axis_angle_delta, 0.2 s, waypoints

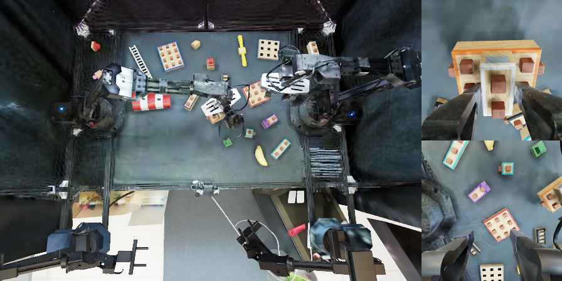R -3 -245 234, 0 1 -100, 16 99 1, 47. L 2 -48 93, 2 2 -100, -49 87 0, 31. Camera -310 -5 1035, 19 -1 -98, -1 -100 1

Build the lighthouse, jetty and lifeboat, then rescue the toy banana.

right position: -0.2 0.0 -0.1; rotation: -1.00 0.03 0.02 0.6; gripper: 4.8
left position: 2.8 -2.0 0.7; rotation: -0.10 0.01 -0.99 9.5; gripper: 1.9
